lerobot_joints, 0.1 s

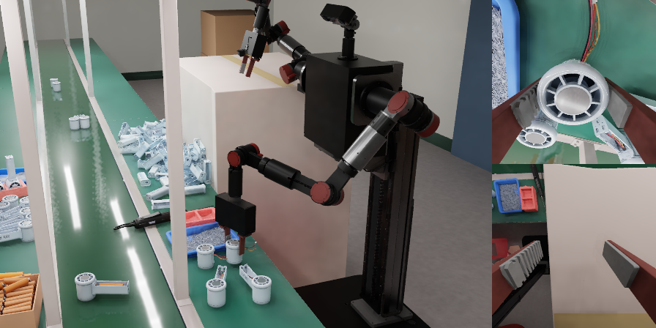R joints 69 16 -7 -114 123 122 50, 184 -480 483, 31 0 -95, -1 -100 -1, 70. L joints -126 -99 145 -74 -23 101 101, 446 144 61, 2 1 -100, -38 92 0, 56. Camera 943 1615 903, -32 -88 -34, -94 34 0
{"right_j1.pos": 69.2, "right_j2.pos": 15.5, "right_j3.pos": -7.0, "right_j4.pos": -114.4, "right_j5.pos": 123.4, "right_j6.pos": 121.5, "right_j7.pos": 49.7, "right_grip.pos": 100, "left_j1.pos": -125.6, "left_j2.pos": -98.8, "left_j3.pos": 145.0, "left_j4.pos": -73.6, "left_j5.pos": -23.0, "left_j6.pos": 100.5, "left_j7.pos": 101.1, "left_grip.pos": 80}

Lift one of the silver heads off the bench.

{"right_j1.pos": 69.2, "right_j2.pos": 15.5, "right_j3.pos": -7.0, "right_j4.pos": -114.4, "right_j5.pos": 123.4, "right_j6.pos": 121.5, "right_j7.pos": 49.7, "right_grip.pos": 100, "left_j1.pos": -122.9, "left_j2.pos": -99.5, "left_j3.pos": 144.1, "left_j4.pos": -78.5, "left_j5.pos": -18.2, "left_j6.pos": 103.8, "left_j7.pos": 93.3, "left_grip.pos": 21}
